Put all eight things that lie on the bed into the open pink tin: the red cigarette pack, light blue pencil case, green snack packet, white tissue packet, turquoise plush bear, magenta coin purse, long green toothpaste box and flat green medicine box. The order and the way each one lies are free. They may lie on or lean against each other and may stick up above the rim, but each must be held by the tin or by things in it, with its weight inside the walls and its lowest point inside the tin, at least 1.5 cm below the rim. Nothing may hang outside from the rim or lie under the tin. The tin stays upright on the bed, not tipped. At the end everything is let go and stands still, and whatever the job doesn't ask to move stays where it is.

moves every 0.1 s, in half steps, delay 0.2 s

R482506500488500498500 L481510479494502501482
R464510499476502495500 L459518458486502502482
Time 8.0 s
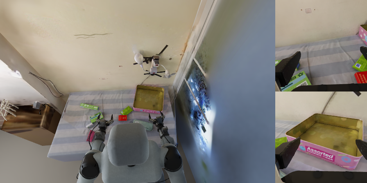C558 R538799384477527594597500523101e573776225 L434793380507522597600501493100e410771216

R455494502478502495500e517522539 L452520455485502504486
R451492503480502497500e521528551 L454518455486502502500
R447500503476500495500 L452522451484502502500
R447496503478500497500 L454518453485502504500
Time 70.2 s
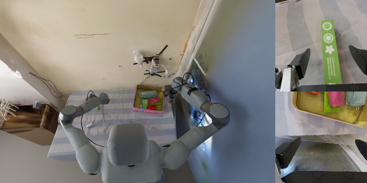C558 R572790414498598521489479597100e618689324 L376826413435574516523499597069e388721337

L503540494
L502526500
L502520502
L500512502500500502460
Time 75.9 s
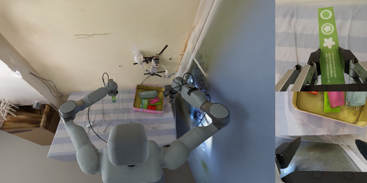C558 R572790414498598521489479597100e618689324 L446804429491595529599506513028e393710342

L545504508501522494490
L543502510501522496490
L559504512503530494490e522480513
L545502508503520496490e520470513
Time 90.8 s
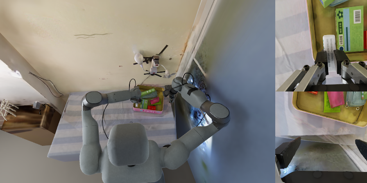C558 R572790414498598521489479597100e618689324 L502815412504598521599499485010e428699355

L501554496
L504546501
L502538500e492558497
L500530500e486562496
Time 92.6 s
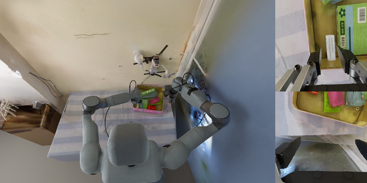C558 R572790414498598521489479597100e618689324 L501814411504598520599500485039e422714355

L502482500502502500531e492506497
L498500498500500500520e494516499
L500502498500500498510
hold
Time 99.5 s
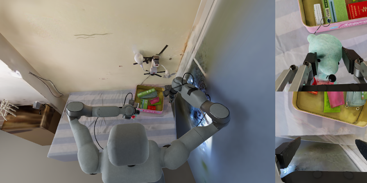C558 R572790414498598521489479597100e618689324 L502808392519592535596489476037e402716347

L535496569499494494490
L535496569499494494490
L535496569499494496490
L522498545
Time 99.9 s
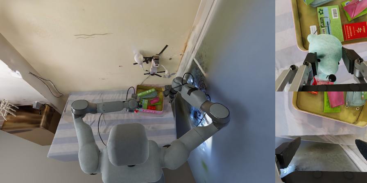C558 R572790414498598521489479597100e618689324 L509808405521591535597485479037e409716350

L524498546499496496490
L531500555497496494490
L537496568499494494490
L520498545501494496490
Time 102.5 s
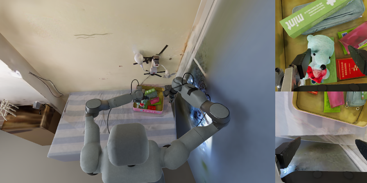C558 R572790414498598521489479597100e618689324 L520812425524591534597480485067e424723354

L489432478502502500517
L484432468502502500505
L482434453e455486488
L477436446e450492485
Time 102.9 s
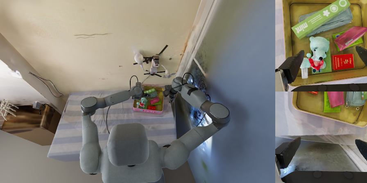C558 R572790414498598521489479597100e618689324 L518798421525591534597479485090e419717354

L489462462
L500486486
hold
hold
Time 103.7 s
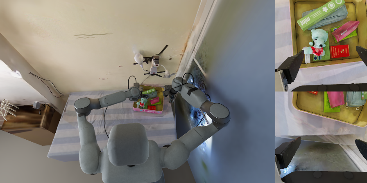C558 R572790414498598521489479597100e618689324 L515790414525590534597479485090e413715352

hold
hold
hold
hold
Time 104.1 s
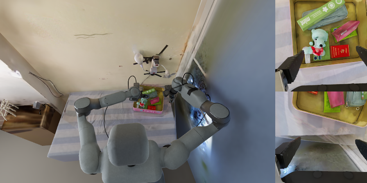C558 R572790414498598521489479597100e618689324 L515790414525590534597479485090e413715352

hold
hold
hold
hold
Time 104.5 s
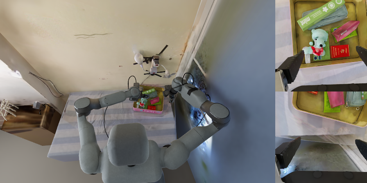C558 R572790414498598521489479597100e618689324 L515790414525590534597479485090e413715352

done
